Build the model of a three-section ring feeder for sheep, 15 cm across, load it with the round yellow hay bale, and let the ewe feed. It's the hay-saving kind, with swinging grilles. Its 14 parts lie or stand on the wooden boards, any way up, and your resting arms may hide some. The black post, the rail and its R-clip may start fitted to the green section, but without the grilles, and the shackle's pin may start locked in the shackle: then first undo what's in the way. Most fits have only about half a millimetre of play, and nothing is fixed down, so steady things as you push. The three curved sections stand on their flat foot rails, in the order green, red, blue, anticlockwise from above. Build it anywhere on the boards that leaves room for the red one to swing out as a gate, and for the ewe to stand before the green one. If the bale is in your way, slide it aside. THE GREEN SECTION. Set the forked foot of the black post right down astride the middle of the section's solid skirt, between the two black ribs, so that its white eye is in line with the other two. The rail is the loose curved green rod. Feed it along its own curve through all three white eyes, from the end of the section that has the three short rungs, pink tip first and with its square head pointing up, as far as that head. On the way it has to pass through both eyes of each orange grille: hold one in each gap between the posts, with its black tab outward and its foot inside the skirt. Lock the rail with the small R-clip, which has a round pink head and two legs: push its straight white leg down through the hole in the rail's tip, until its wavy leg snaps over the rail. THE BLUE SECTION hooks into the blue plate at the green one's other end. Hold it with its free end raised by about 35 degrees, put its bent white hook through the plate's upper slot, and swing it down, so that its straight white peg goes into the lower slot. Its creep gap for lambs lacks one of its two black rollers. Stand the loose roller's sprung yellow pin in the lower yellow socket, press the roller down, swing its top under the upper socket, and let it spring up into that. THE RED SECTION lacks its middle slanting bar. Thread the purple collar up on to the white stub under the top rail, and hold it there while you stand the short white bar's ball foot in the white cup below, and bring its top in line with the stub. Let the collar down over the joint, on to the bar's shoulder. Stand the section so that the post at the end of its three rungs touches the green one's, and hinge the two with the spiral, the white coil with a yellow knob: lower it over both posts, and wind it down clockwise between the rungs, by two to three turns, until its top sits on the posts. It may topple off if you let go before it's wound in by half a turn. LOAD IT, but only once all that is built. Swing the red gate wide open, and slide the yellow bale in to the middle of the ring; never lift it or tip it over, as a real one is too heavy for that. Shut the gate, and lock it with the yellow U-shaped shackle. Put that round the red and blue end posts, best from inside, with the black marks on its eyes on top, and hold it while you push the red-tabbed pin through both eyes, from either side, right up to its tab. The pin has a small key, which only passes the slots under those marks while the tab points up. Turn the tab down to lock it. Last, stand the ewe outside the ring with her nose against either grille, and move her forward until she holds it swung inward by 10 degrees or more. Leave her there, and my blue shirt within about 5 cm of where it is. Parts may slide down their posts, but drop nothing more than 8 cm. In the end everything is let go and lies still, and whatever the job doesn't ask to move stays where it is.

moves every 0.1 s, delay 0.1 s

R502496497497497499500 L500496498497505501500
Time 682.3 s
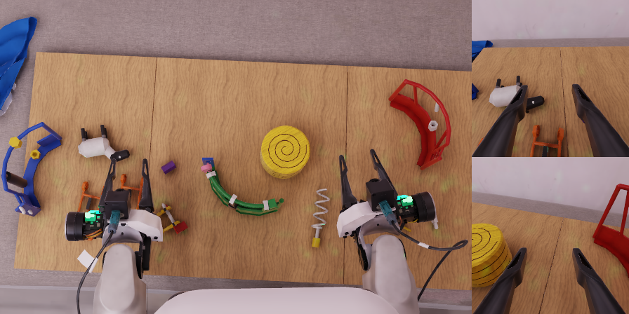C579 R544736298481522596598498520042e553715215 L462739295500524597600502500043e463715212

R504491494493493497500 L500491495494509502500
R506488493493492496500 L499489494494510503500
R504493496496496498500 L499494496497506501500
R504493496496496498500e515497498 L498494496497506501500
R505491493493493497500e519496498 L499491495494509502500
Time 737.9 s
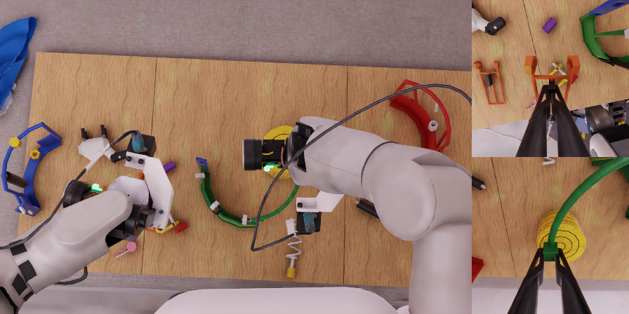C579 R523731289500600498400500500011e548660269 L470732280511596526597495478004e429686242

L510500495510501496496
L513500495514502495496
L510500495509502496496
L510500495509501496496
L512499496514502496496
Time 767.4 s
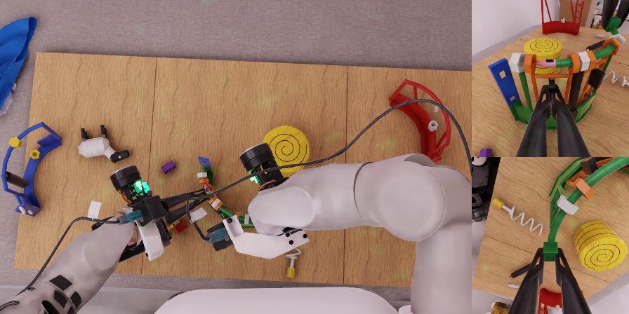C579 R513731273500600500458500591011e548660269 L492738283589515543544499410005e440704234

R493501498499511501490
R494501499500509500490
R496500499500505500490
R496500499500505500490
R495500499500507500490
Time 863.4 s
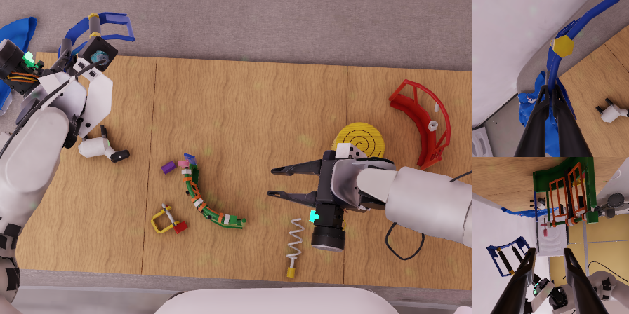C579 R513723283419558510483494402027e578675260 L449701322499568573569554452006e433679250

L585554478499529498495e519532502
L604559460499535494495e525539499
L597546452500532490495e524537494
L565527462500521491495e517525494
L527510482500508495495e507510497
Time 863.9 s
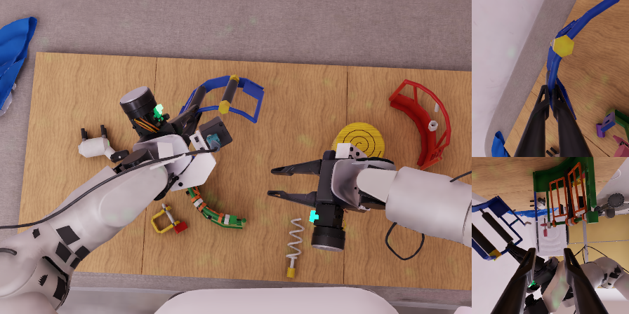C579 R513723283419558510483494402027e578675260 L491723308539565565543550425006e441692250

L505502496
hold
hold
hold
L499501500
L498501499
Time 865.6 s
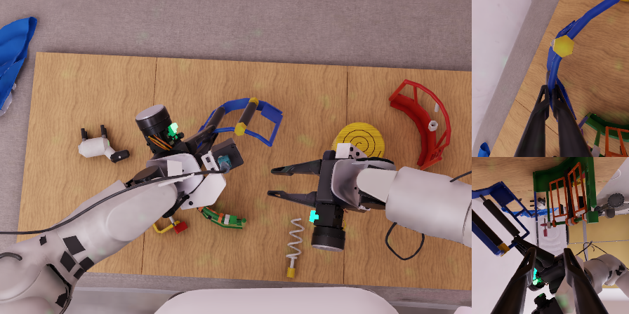C579 R513723283419558510483494402027e578675260 L494725303543567561541546421006e442694248

L501501503492500503495
L502501504492500503495
L501501504492500503495
L501501504493500503495
L501502504493500503495
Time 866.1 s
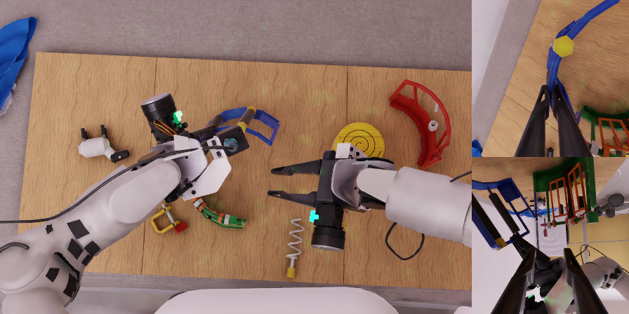C579 R513723283419558510483494402027e578675260 L494726303539577550539535415006e444693252

L502503504492500503495
L502503504492500503495
L502503504492500503495
L501503503492500503495
L501503503492500503495
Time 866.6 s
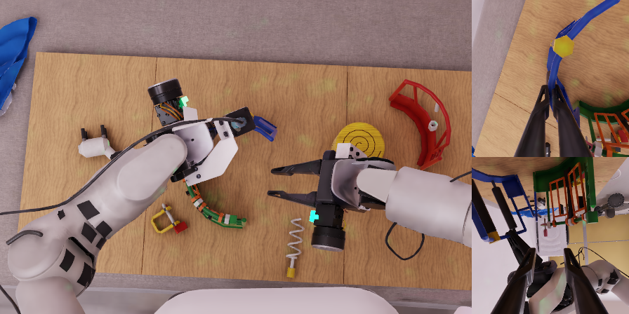C579 R513723283419558510483494402027e578675260 L494728305535586537537524410006e449691255

L501503503492500503495
L501501502496500502495
L501501501497500502495
L501502501495500502495
L501501501496500501495
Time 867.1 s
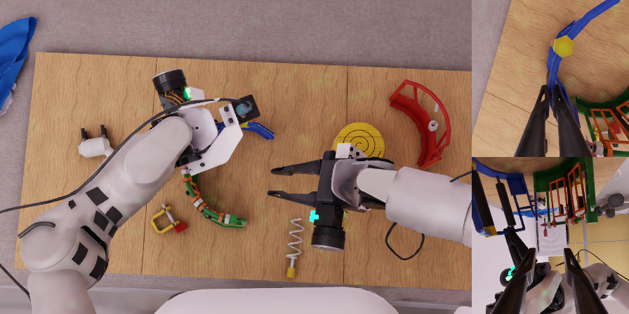C579 R513723283419558510483494402027e578675260 L495730306531591528537515408006e453690258

L501501501497500501495
L501502501496500502495
L501501501496500502495
L501501501496501502495
L501502501495501502495
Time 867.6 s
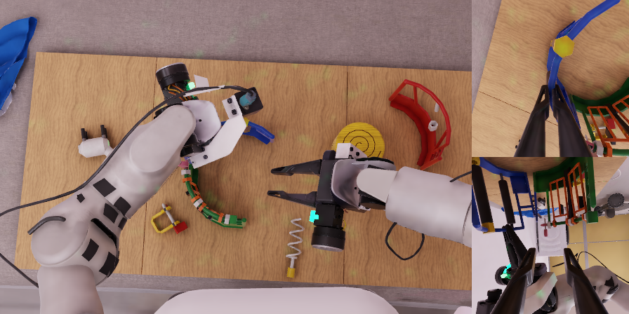C579 R513723283419558510483494402027e578675260 L495731306529593521537509407006e456689260

L501502501496500502495
L501502501496500502495
L501502501496500502495
L501501501496500501495e507492505
L501502501496500501495e508491505
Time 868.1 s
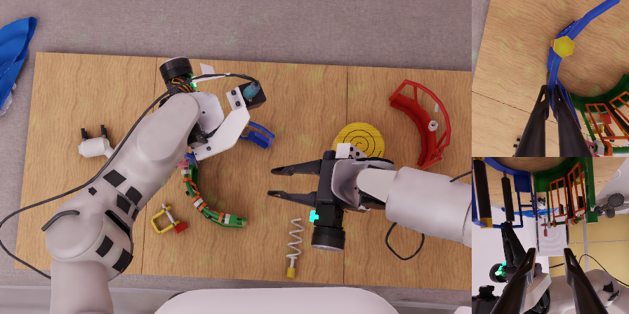C579 R513723283419558510483494402027e578675260 L495732306527595514537503407006e461687261

L500502501496501502495
L500503500496501502495
hold
hold
hold
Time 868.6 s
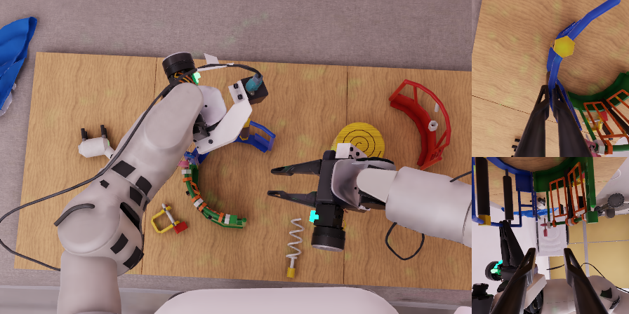C579 R513723283419558510483494402027e578675260 L495733307526596508536498407006e464685263

hold
L499500499500499501495
L499500499500498500495
hold
hold
hold
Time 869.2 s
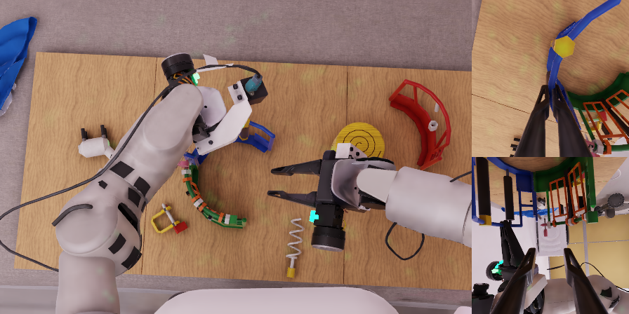C579 R513723283419558510483494402027e578675260 L495733307526596509537498407006e464685263

hold
L500500500500499500515
L500500500500500500515
L500500500500500500511
hold
hold
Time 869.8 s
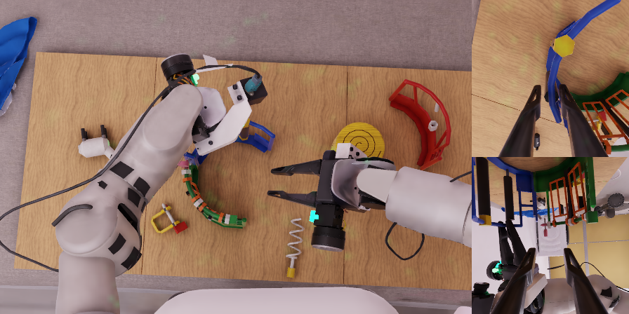C579 R513723283419558510483494402027e578675260 L495733307525596509538498407019e463685263

hold
L499494500
L497488500
L496485500
L497487500
L498493500
L499497500
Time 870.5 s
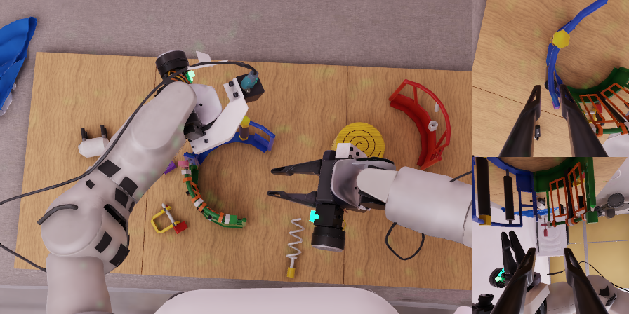C579 R513723283419558510483494402027e578675260 L494728306525596508538498407019e460684263

hold
hold
hold
R500495506499504503500e501501499
R502484521497516511500e506503495
R511473540495530520500e511506490
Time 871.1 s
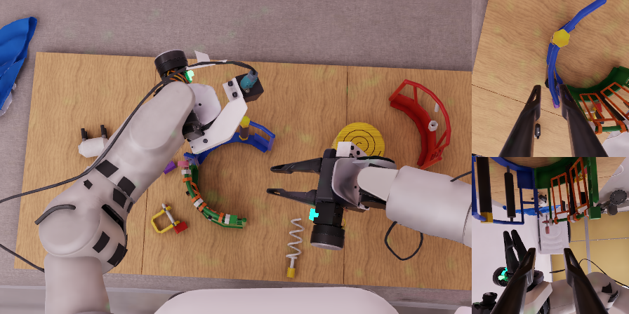C579 R512721285417554514478491403027e579675259 L494728306525596509538498407019e460683263

R523466551494538525500e514508487
R535467553494540524500e514507485
R540473544495535520500e512505487
R530483527497522513500e508502491
R514494510499509505500e503501496
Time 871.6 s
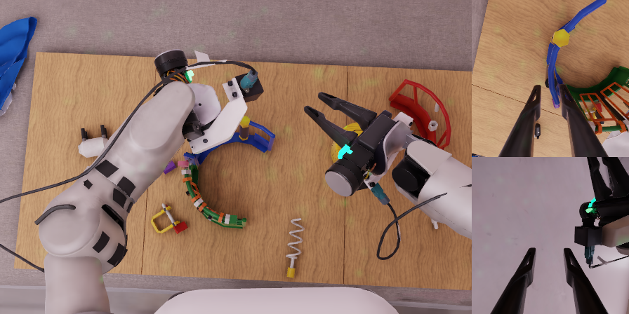C579 R526706308425526561434465433027e584678254 L494728306525596509538498407019e460683263

R504499502
hold
hold
hold
R499499501500500501500e499501500
R496495502500501505500e498503501
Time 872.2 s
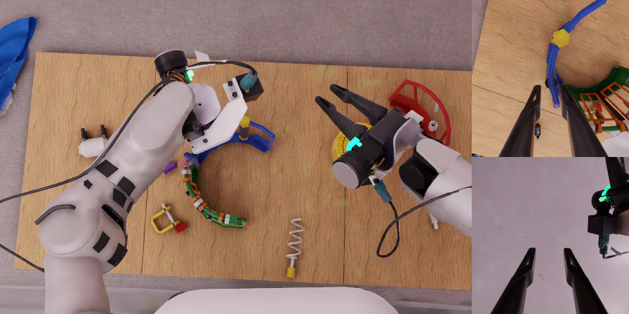C579 R528705310427524564432463437027e585678253 L494728306525596509538498407019e460683263

R492489503499503511500e497505501
R490483505498505517500e496508501
R489478507498506523500e494510501
R491474509497508527500e493513501
R496472510495510530500e492515500
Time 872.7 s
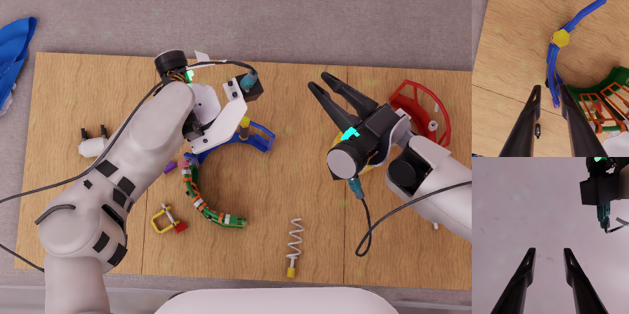C579 R524696313429505570441442444027e583682253 L494727306525596509538498407019e460683263

R502471512493512534500e492516499
R509473513491514537500e490518498
R517478514489516539500e490520496
R526486514487517541500e489521494
R534494514484519542500e489521492
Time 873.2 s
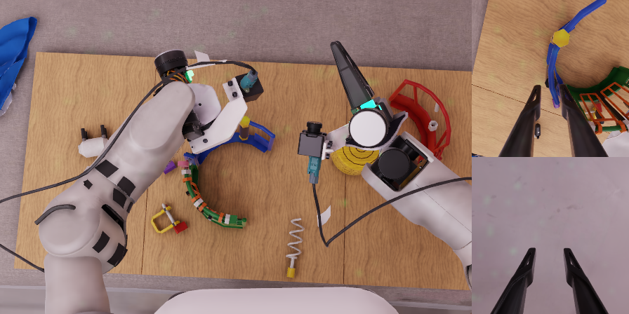C579 R529682320457479588481407468027e578691252 L494727306525596509538498407019e460683263

R541504512482520542500e489521490
R544515508481520542500e489521488
R547527503479520541500e489521486
R546536497478520541500e489520484
R544542490478519539500e489519482
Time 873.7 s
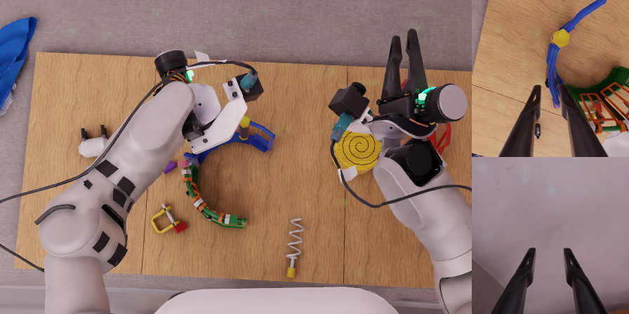C579 R552689325504499600548412497027e573701246 L494727306525596509538498407019e460683263

R539546484479518538500e489517481
R535549479479517536500e490515481
R529548476480516533500e490513481
R524544473482514531500e490511482
R518540472485512528500e491510482
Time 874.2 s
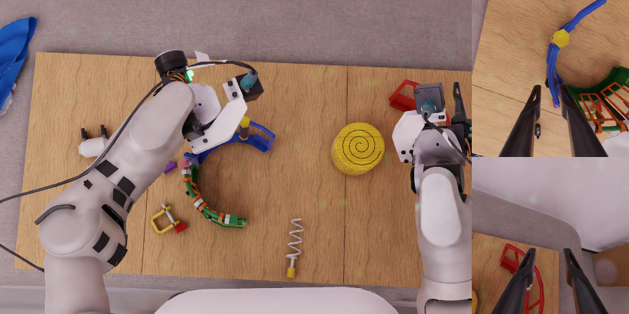C579 R571713315519546587592460501027e568709237 L494727306525596509538498407019e460683263

R514535472487511524500e492508483
R510529475489509520500e494506486
R507522479492507516500e495504489
R505515484494505511500e496503492
R502508491497503506500e497502495
